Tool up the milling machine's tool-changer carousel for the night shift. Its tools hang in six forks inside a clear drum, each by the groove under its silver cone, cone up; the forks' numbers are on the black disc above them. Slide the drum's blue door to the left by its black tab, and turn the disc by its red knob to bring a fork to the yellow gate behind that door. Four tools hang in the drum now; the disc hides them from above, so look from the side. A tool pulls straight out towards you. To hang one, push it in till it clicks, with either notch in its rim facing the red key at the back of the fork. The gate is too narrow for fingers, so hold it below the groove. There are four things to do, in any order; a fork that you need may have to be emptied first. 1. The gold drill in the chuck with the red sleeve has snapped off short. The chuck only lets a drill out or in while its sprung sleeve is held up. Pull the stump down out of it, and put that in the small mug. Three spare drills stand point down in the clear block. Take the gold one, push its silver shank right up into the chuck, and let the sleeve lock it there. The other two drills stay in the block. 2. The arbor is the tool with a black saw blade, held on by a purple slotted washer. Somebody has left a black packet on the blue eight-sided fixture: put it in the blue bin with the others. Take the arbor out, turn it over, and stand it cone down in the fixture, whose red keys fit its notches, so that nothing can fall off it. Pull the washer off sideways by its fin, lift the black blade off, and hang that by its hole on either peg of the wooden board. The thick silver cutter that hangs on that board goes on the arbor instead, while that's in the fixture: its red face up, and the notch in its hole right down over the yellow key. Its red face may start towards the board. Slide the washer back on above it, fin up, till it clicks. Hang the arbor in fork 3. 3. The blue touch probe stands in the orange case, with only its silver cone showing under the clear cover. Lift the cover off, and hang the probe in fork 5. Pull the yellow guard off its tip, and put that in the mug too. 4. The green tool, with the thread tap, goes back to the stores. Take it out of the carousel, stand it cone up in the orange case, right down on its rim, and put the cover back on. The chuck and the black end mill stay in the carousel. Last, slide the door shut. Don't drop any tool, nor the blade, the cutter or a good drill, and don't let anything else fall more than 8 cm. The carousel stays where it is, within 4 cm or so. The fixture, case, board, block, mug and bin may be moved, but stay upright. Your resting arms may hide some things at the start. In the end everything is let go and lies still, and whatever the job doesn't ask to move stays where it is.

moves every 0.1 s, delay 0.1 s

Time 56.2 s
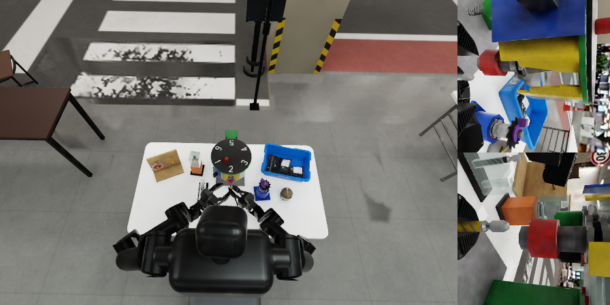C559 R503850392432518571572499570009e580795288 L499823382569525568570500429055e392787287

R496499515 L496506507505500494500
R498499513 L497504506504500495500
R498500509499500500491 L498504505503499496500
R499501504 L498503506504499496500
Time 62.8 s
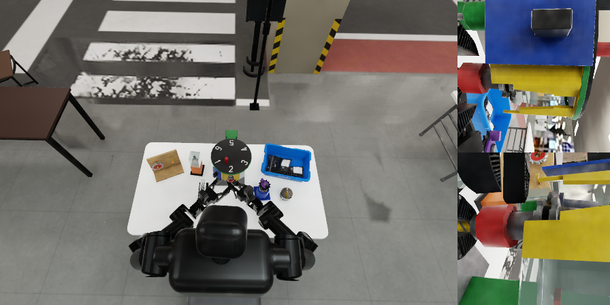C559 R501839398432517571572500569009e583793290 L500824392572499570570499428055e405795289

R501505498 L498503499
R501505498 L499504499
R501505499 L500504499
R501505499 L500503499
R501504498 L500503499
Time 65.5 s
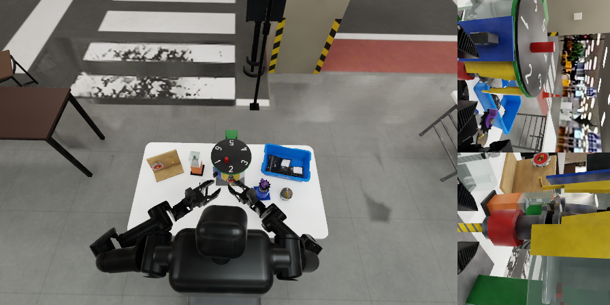C559 R504838394431518571572500570036e588791286 L486800376576519562564498423049e374769285

R513497489 L502459512499503503500
R508497494 L502472509500502502500
R514495495495502497500 L503475515501502503500
R521492495491503493500 L505476521498502504500
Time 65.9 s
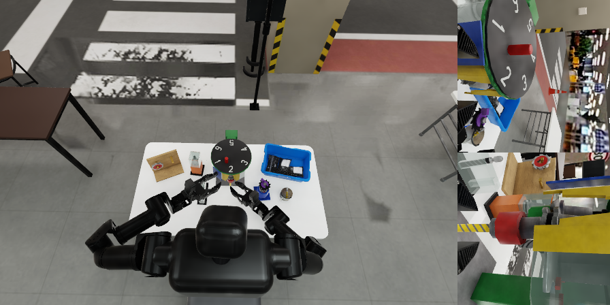C559 R509838390433522571573502569036e594788284 L487790380577525559561499421049e373766291

R522488495492502493500 L505469524500502503500
R522484495490503492500 L506475527500503503500
R527483494486504490500 L506483532498503503500
R529476497486503489500 L505488536498502503500
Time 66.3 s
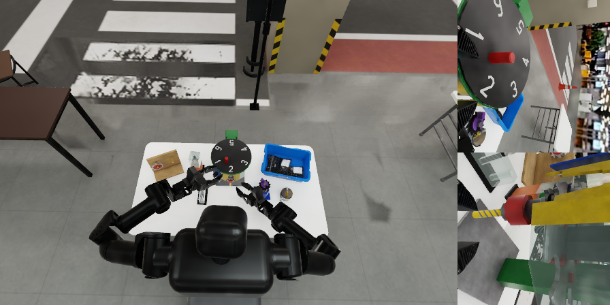C559 R522834387442546567577504564036e606777284 L489781392578531555558499418049e378767303

R528474501487503489500 L505494536498502504500
R529474504488504489500e514479513 L503497522e514506518
R529474506487504489500e508485517 L501495509e507505505
R530475507487504489500 L501498501
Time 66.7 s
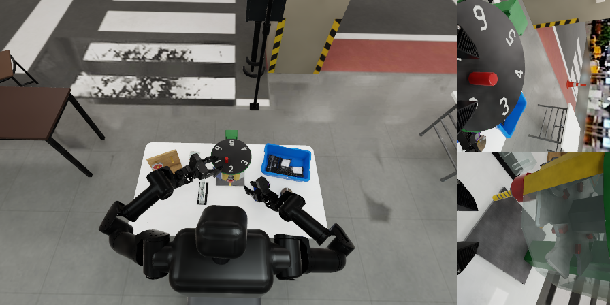C559 R532828386453567558581505559036e612768290 L490780400577535553557499418049e382769310

R532475511488504489500
R531480510489503490500
R527483510491503491500
R522488508493503493500
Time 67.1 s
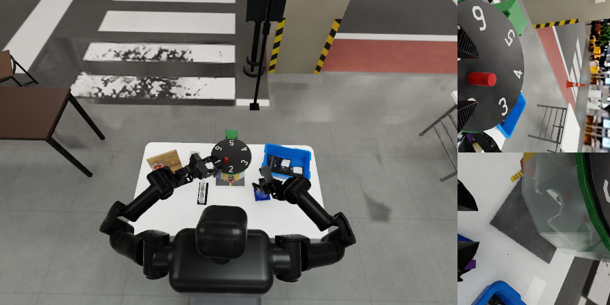C559 R544821388467582546584502555036e612765299 L490780400577535553557499418049e383769310

R511492507496502497500
R511495505497502497500
R511496503496502497500
R511496503496501497500e503486511
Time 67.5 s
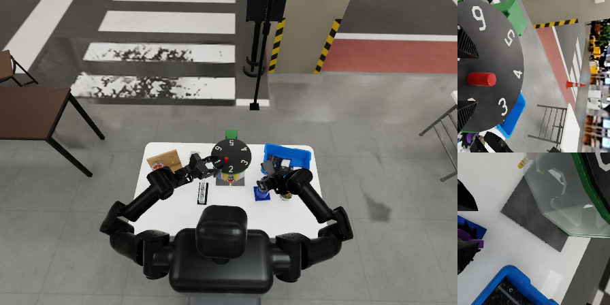C559 R549819389473587542585501553036e610763305 L490780400577534553557499418049e383769310

R509497503497501498500e505483510
R511498502497501497500
R508499501497501497500
R507498502497501498500
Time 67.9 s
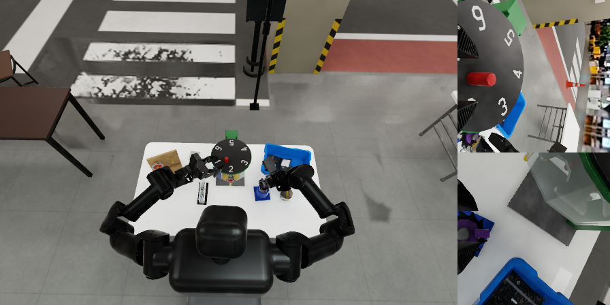C559 R552818390477590538586500552036e611758309 L490780400577534553557499418049e383769310

R507498502497501498500e503486507
R505498502e505486504
R504499501
hold
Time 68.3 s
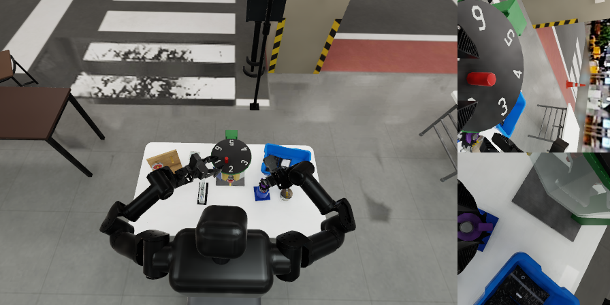C559 R554818390479591536586500551036e611756311 L490780400577534553557499418049e383770310

hold
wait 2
R498508505 L507503505
R496517509 L514506509
R494523509 L517507511
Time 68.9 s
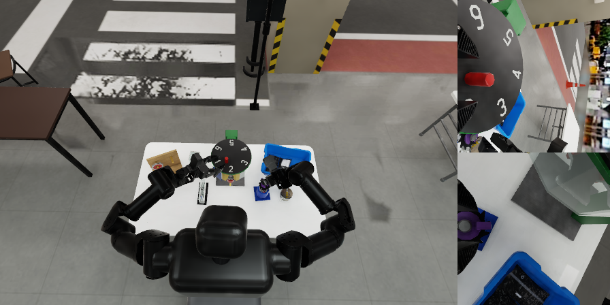C559 R553821392479591536586500551036e610757312 L493781401578534553557499418049e385771312

R494524507 L516507511
R495520505e497500505 L514506510
R496516504e498498505 L512506509
R500509504 L508504506
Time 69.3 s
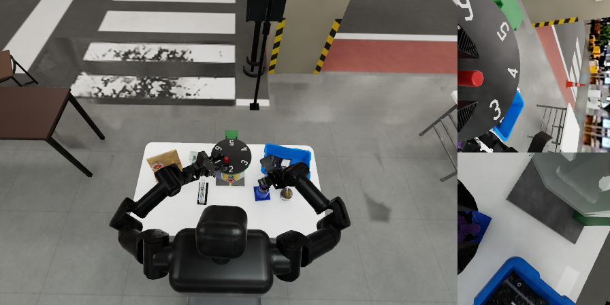C559 R551829395479591536586500551036e608759313 L499783405578534553557499418049e390774316

R499506503 L505503504
R499502502500499500464 L502501502500499500464
R499500501500499500464 L500500501500499500464
R500500501500500500474 L500500500500500500472
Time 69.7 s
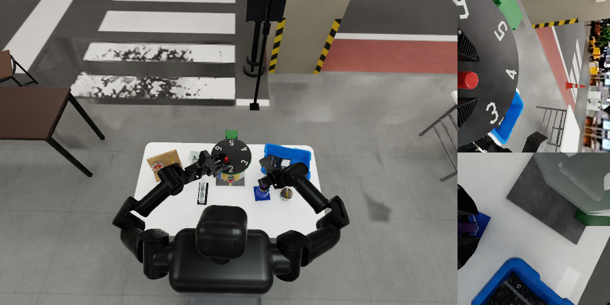C559 R551830395479591536586500552012e608758314 L500784406577534554557500418025e392774317

R500501500500500500489 L500501500500500500489
R500501500500500500489 L500501500500500500495
R500501500500500500489 L500500500500500500495
R497500505 L500500500500500500495
R494500511 L500501500500500500505
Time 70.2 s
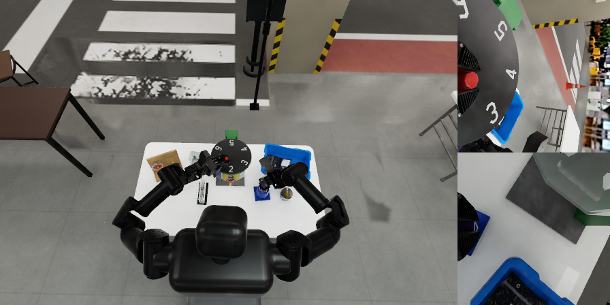C559 R550830397479591536586500551012e606759316 L500784406577534554557500418019e392774317

R489501518
R486500522e485497521
R483492506e493496512 L508500497500498500500
R482485488 L515500494500495500500
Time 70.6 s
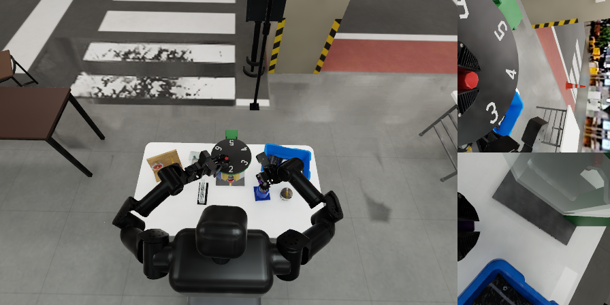C559 R544828401479591536586500551012e603759320 L501784407575534557560500420019e394776317

R482485476500498500490 L522500493500494500500
R485487472500497500490 L525500492499496499500
R491494469500496500490 L525500496499496499500
R495498467501495501490 L523500501499495499500
